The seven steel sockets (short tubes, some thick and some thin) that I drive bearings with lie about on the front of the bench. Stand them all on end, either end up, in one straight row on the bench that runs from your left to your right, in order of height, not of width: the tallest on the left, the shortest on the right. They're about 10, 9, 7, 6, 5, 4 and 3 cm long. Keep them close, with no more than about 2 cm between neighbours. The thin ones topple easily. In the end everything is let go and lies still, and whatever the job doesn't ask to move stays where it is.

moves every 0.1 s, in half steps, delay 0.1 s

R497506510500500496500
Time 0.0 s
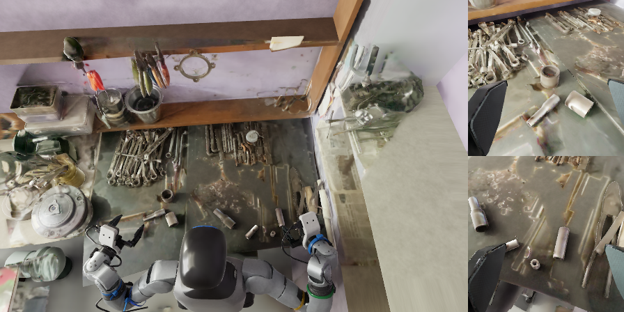C560 R557730319467560573592504539082e567726258 L422731321538527589592497462082e419750262

R496512518503500494500
R493518525501500494500
R491522527
R491528531498500498500e503504508
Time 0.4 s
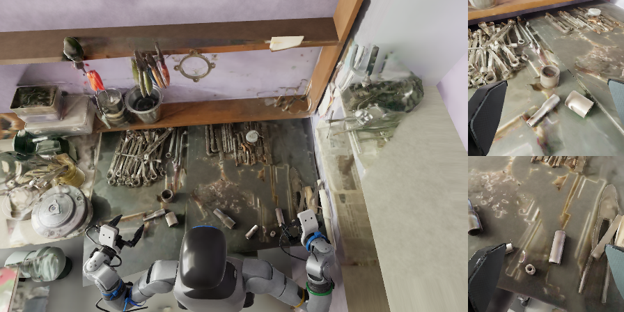C560 R557732323469559575593501538082e567728260 L422731321538527589592497462082e419750262

R490532533500500500500e502502504
R485530543504502502491
R484530551504506502491
R484540553496506500490
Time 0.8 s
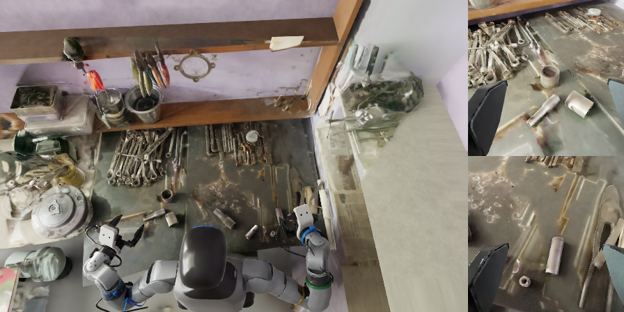C560 R555737329471558576593500536076e568730263 L422731321538527589592497462082e419750262

R486552553488508497494e509492529
R488558553481510494491e513466532
R484552557478508496494
R486550555470508495492
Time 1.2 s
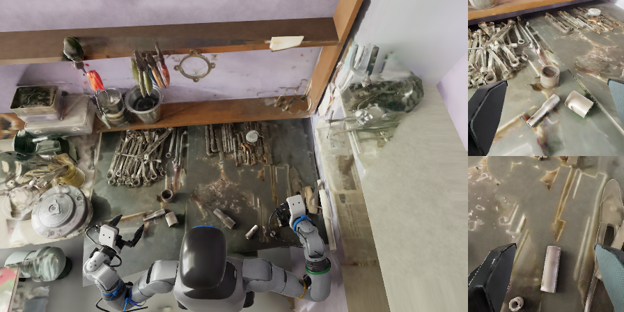C560 R554746339477565573595499530064e570728271 L422731321538526589592497462082e419750262

R490552551465510492494
R495556542459510491492
R501558532454512493494
R508564519451512493492
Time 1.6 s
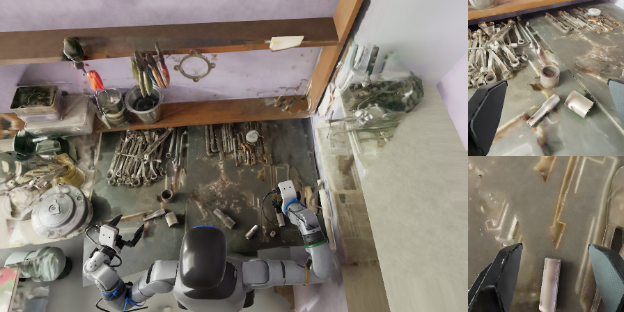C560 R551752350484578561596498527053e570718285 L422731321538526589592497462082e419750262

R513572505447510492494
R521570492445508490500
R529554491449508484500
R532540485453508485500
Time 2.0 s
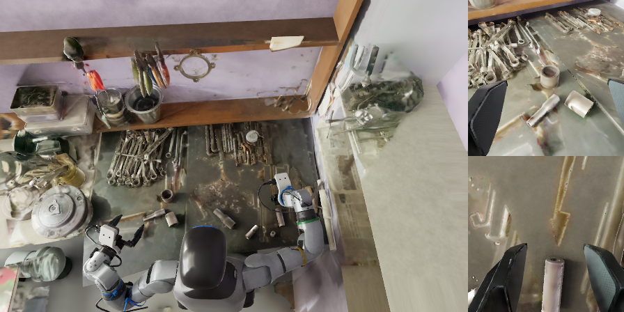C560 R551762353489592536597503523047e565719301 L422731321538526589592497462082e419750262

R530534481455506485500
R529526475457506485500
R523520470457506487500
R518514464457506487500
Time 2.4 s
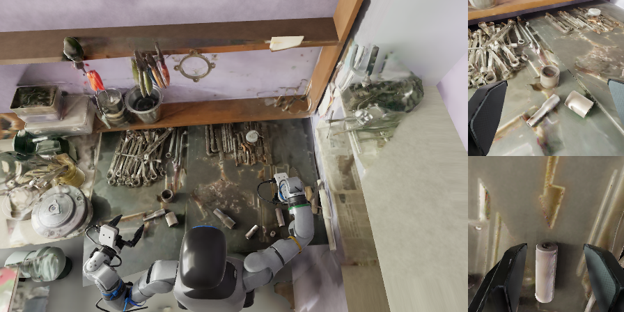C560 R554768350495599510598502520047e559716311 L422731321538526589592497462082e419750262

R516510464459504487500
R515504475473504491500
R514500481477502489500
R507496487479502492500
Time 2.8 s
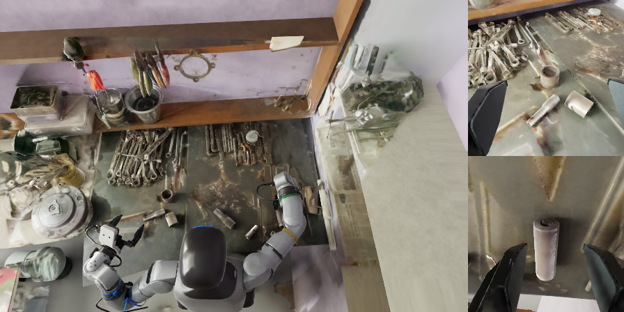C560 R556770344500599488599502517047e553713316 L422731321538526589592497462082e419750262

R505494489479500492500
R511492493487502493500
R511492495493502493500
R506492499494500495500
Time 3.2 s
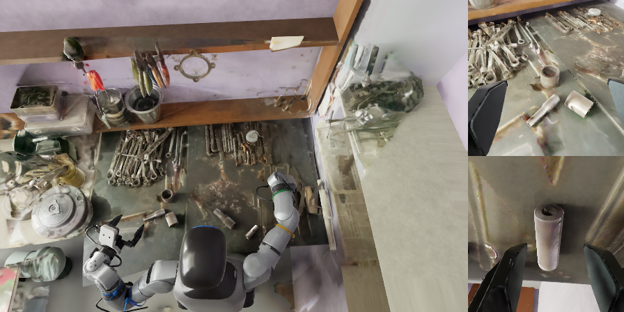C560 R556771341502597474599502515047e547713320 L422731321538526589592497462082e419750262

R500494500496498496500e483488508
R502494500497498494500
R498496500496500498500
R502494504
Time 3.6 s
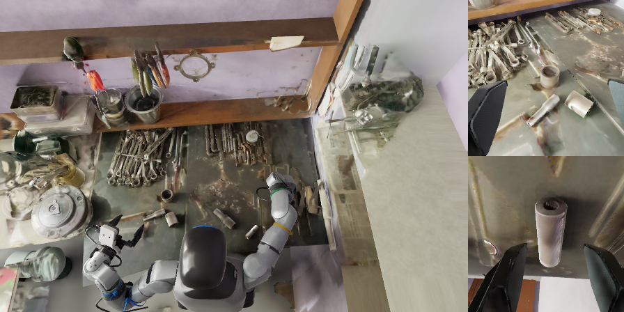C560 R555772339503595470599502515047e545713321 L422731321538526589592497462082e419750262

R503490508
R505488511504500496500
R505488511506498497500
R505488511506498497500
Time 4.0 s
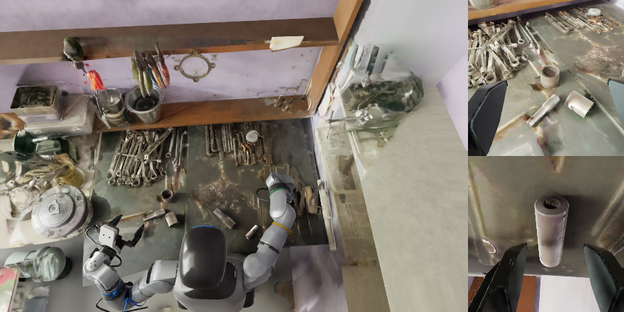C560 R556772338503594467599502515047e544713322 L422731321538526589592497462082e419750262

R499492508
R496496504
R498498502
hold
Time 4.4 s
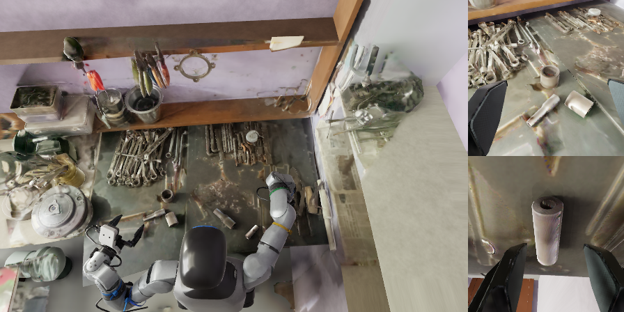C560 R556771339504595469599501516047e544712321 L422731321538526589592497462082e419750262

hold
hold
R498506498
R497512494
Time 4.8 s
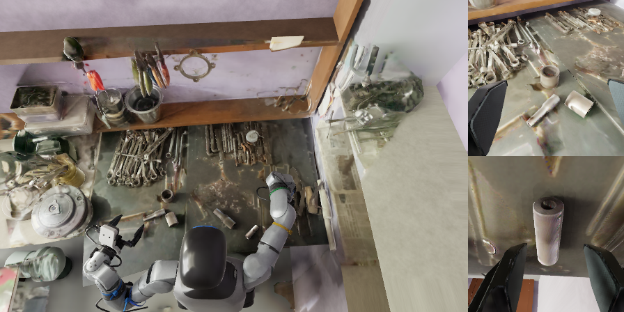C560 R556771340504595470599501516047e545712321 L422731321538526589592497462082e419750262

R493518491
R493520489498498502500
R493522489
R495522489
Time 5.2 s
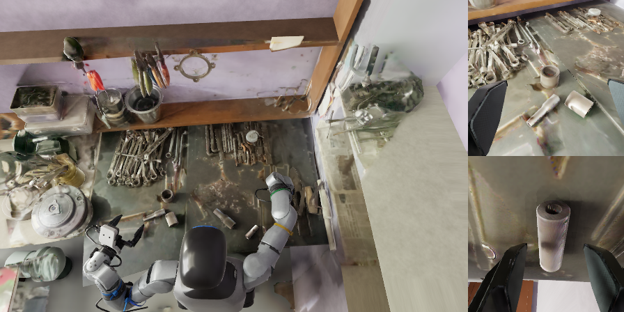C560 R555773339505595470599501517047e546713321 L422731321538526589592497462082e419750262

R497522492500500500489
R497520494500500500489e498502502
R498518496500500502495e496498504
R500516496
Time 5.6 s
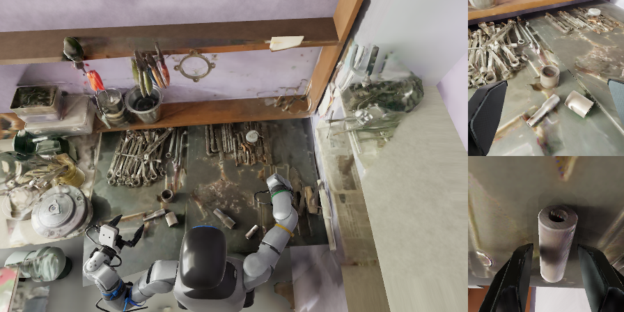C560 R554777337505595470599501517036e547715320 L422731321538526589592497462082e419750262

R504512496500500500477
R502506498500500500477
R500504496498500500487
R502504496498500500487
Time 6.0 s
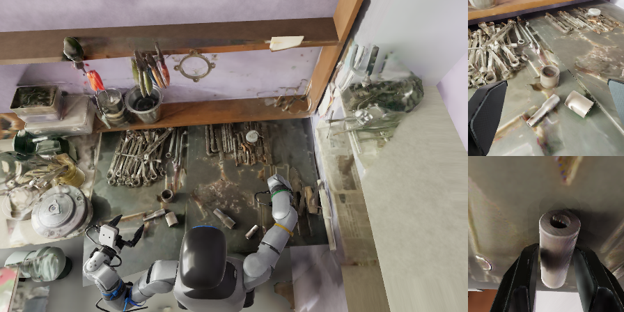C560 R555778337504595470599501517027e546715321 L422731321538526589592497462082e419750262

R502504496498500500487
R502494498500500500490
R500482498502500500490
R494474501508496501490
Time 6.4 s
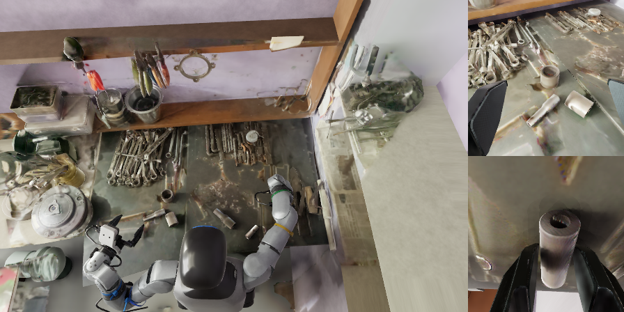C560 R555778337504595470599501517027e547714320 L422731321538526589592497462082e419750262

R487468507514490504490
R472466513517484508490
R466466516519480508490e514460481
R457464522523478509490e512460479
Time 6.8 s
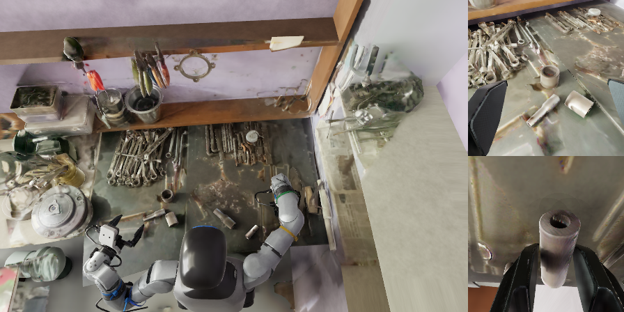C560 R554773338506597478597500523027e551710317 L422731321538526589592497462082e419750262

R453466523525476511490
R447468520527474513490
R438464529531470515490
R432464535534468518490
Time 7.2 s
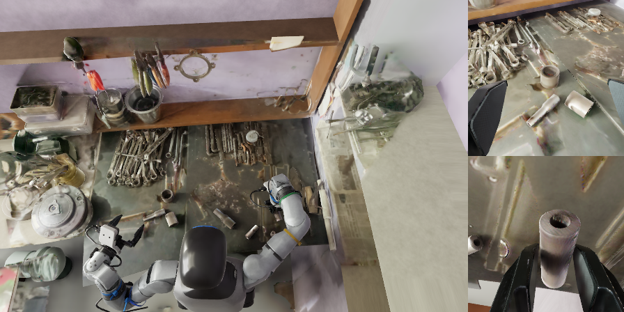C560 R548767341503600493593500535027e553704313 L422731321538526589592497462082e419750262

R430464537534468520490
R430466537534468522490
R427466538534468522490
R427468538536468522490
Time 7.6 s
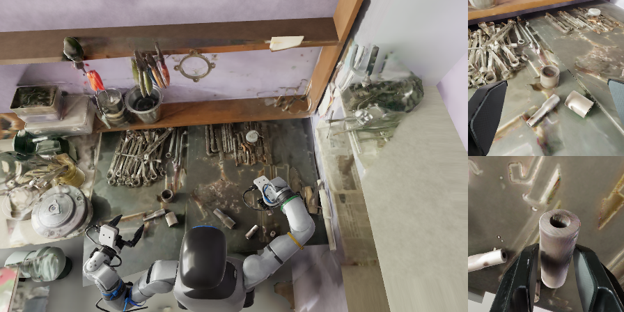C560 R538763346493599510586501551027e556702310 L422731321538526589592497462082e419750262

R425468538536470524490
R424472536535470526490
R424476534533470528490e512522497
R422478534533470530490e512528499
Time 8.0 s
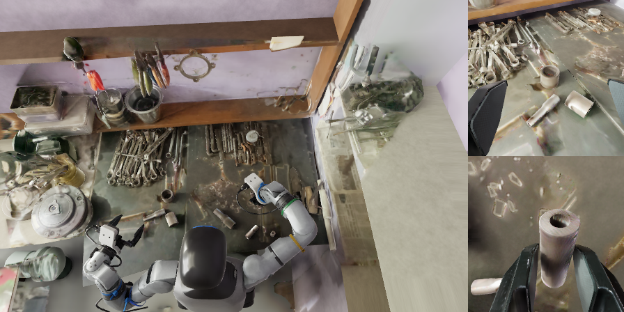C560 R528761350478594524576502564027e557702308 L422731321538526589592497462082e419750262

R419474537535470530490
R415472539537470532490
R416478535535470534490
R418482531532470536490
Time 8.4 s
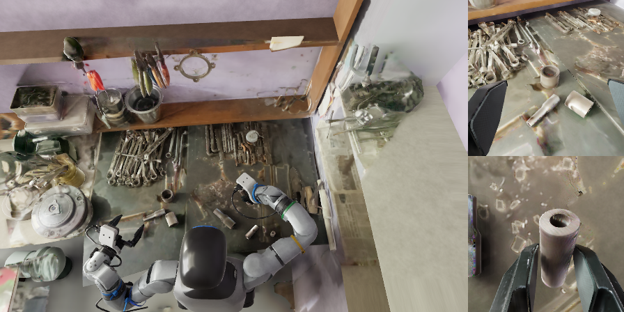C560 R517761355459585533565503576027e559707308 L422731321538526589592497462082e419750262

R418480533532470536490
R420482534530472537490
R424482534530474537490
R428482534530476539490
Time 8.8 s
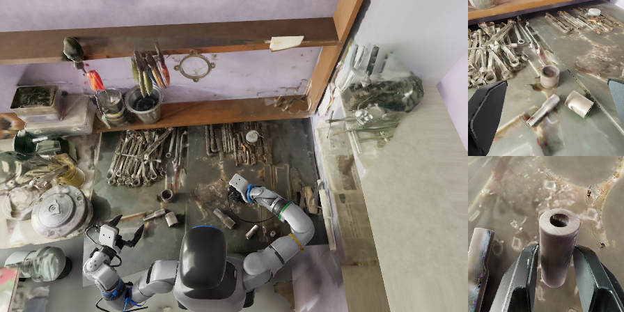C560 R504764358438571534552504585027e558714311 L422731321538526589592497462082e419750262

R428480534528476539490e482562518
R434478535526478539490e476562517
R442474536526480537490
R464468530521488524490
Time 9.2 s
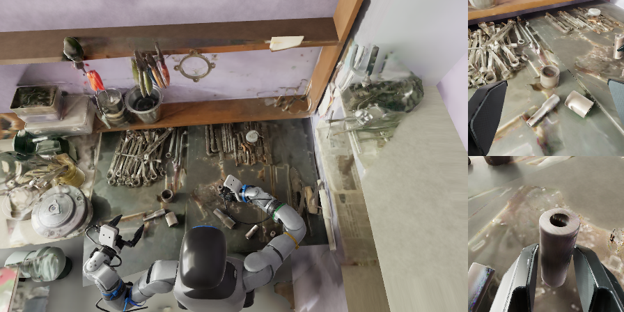C560 R493767362421553531539505592027e554725314 L422731321538526589592497462082e419750262

R471472523518490522490
R470478519514490524490
R470478515512490521490
R476476516512492519490
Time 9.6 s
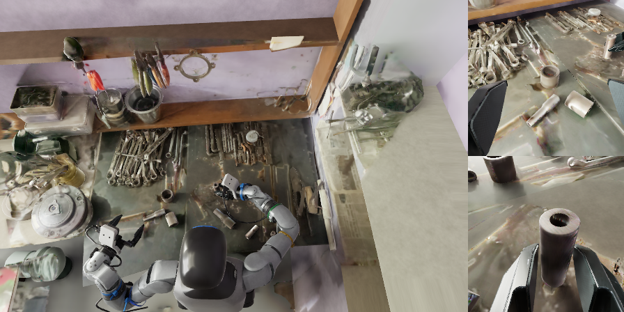C560 R489768364415544528533503594027e551730316 L422731321538526589592497462082e419750262

R478476516512494517490
R476478514510492519490
R485474512508496515490
R489476511509498511490
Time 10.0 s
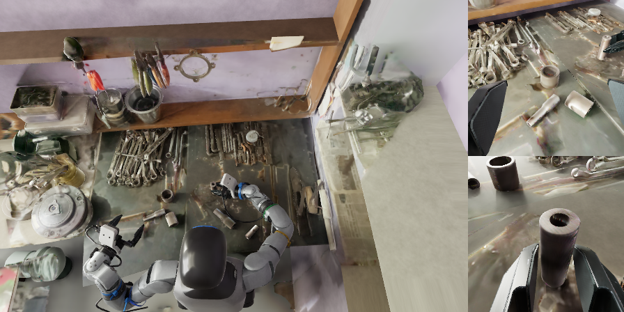C560 R485769366410536526529503596027e547734317 L422731321538526589592497462082e419750262

R487478509507498511490
R483480508507498511490
R483480508507498511490
R483478508507496511490
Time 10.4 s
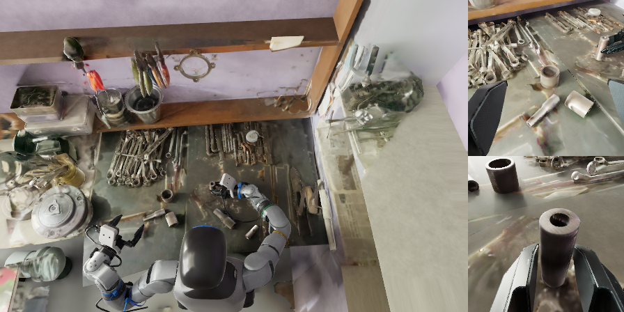C560 R484770367409534525528502596027e545736318 L422731321538526589592497462082e419750262

R485476508507498511490
R491476507505498509490
R493474505505500509490
R491474505505498509490
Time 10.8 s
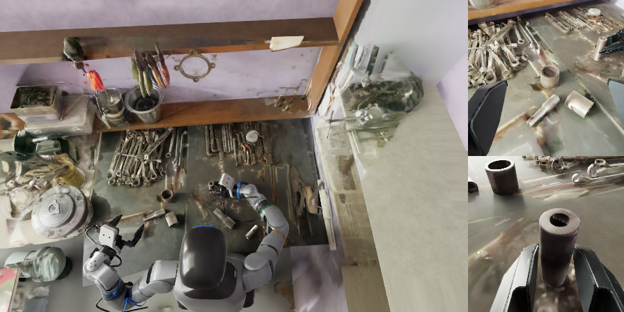C560 R483770367409533525527502596027e543737318 L422731321538526589592497462082e419750262

R489474505505498509490
R491474505505498509490
R494480503503500506490
R496484502
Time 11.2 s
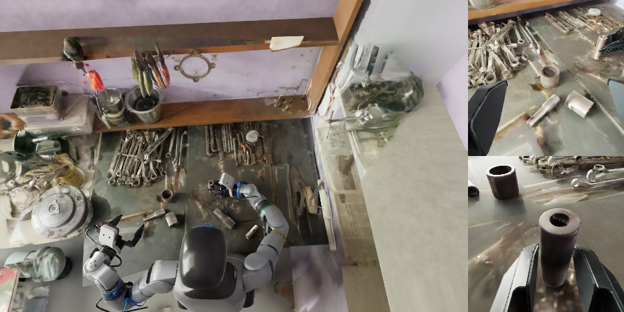C560 R482769367408530525527501596027e543737318 L422731321538526589592497462082e419750262

R496490502
R498494502
hold
hold
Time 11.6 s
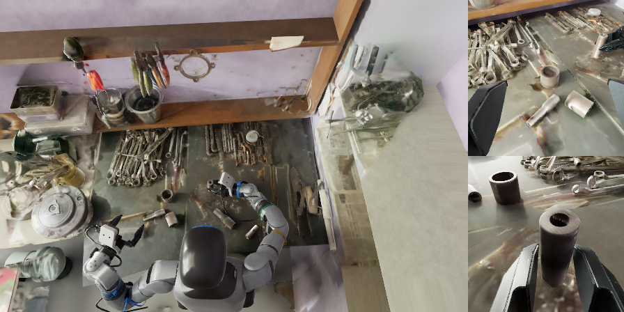C560 R482767367407529525526501597027e543737318 L422731321538526589592497462082e419750262

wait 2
R504508498
R506516499
R506520499
R504522496
R504520496
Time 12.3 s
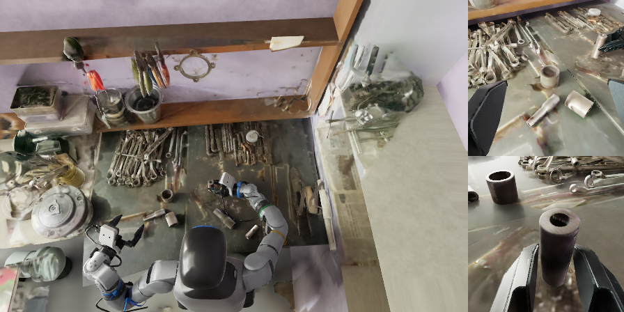C560 R482768368407528526527501596027e542737318 L422731321538526589592497462082e419750262

R502518496
R502518496
R503518494
R503516494500498496514
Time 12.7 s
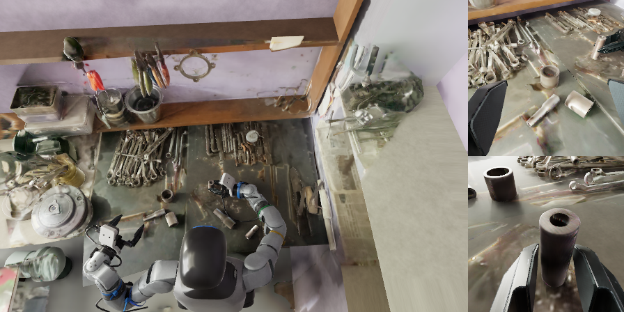C560 R482770368407528526527501596027e541738318 L422731321538526589592497462082e419750262

R503512494500498496507
R503514492
R503514492
R503514492
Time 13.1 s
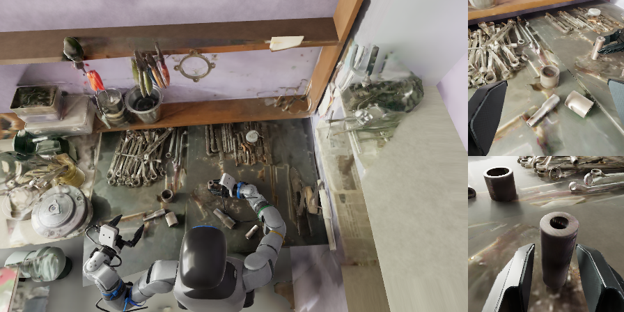C560 R482770368407527526527500596034e541739318 L422731321538526589592497462082e419750262

R503514494
R503512494
R513502495
R519492494
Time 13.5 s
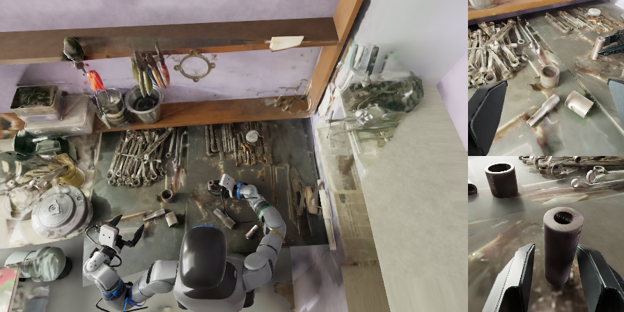C560 R483771368408529525526500596034e542739318 L422731321538526589592497462082e419750262

R521482490
R519480490
R519478490
R521478492498498502500
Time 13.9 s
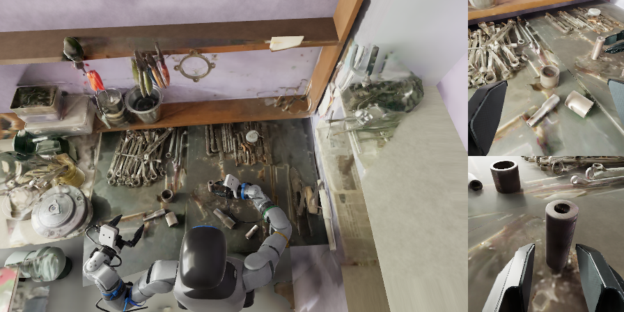C560 R487769366408530525526500597034e546736316 L422731321538526589592497462082e419750262

R521480490496494496500
R521482488495490489500
R524482483496484483500
R527488475494482481500
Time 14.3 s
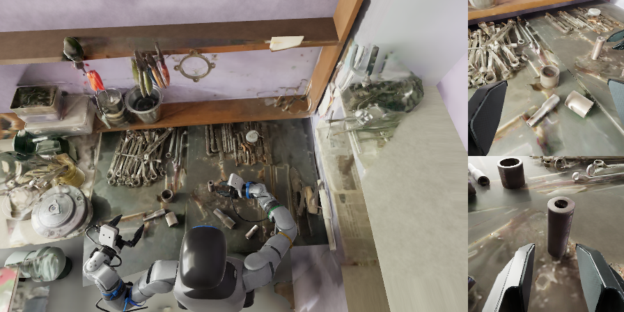C560 R492766364409535521522500597034e550733316 L422731321538526589592497462082e419750262

R534494467494478477500
R536494464497474474500
R541494458497470472500
R545496455497468470500
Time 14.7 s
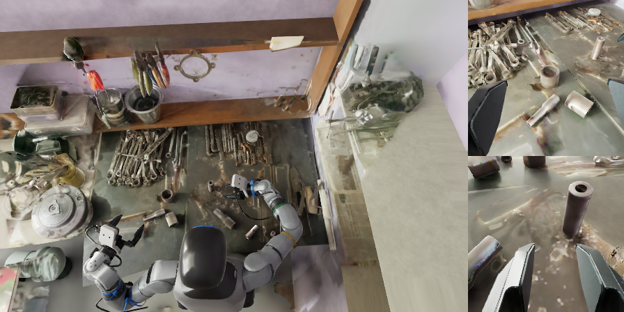C560 R499765359413549507509500600034e553726315 L422731321538526589592497462082e419750262

R546498451499466470505
R546498447501464472505e518480486
R544500444503462474505e518486482
R542498446507462477500
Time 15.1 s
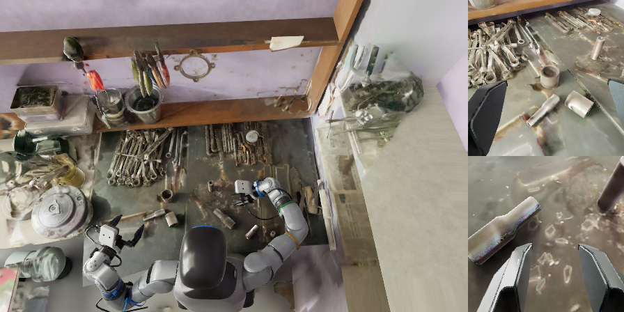C560 R507765350424564489488502599038e556721313 L422731321538526589592497462082e419750262

R544500448509460477500
R544504446508458481500
R548508449510458483500
R550512451510458485500
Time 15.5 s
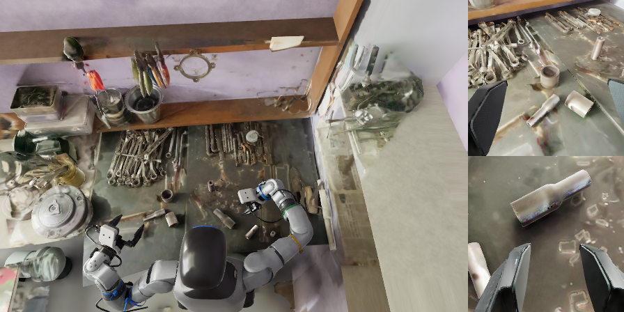C560 R514765342436573477468502595040e559719310 L422731321538526589592497462082e419750262

R547514457507460487500
R543516460507462489500
R529510477505476494500
R526510481502480496500
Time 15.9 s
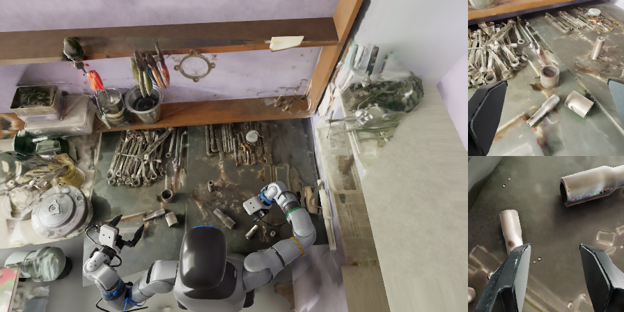C560 R523767333451580466444501583040e561718308 L422731321538526589592497462082e419750262

R524510481502480496500
R522508486502486496500
R519508488502486498500
R517508488502488498500e498488502
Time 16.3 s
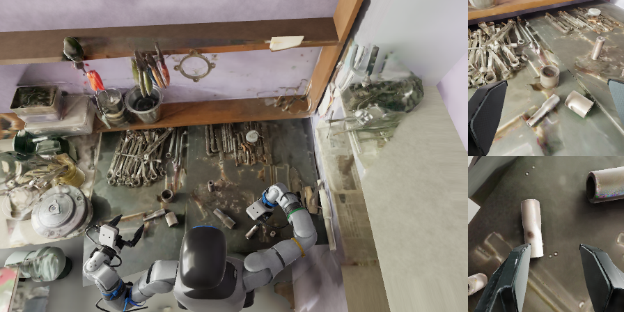C560 R526768330456581462435501576040e562718307 L422731321538526589592497462082e419750262

R517510488502488498500e498486504
R513508491500494500500
R509508493498498502500
R506506497
